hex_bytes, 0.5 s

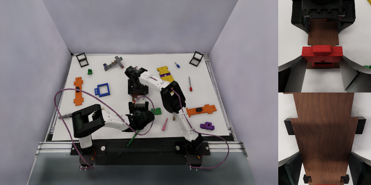R -14 942 550, -1 97 26, 100 0 3, 84. L -11 886 441, -2 26 97, 100 0 2, 63. Camera 961, -1 86 51, 100 1 0

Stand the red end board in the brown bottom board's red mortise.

8008008008008008008B77927FE8237FC8027FBC1C
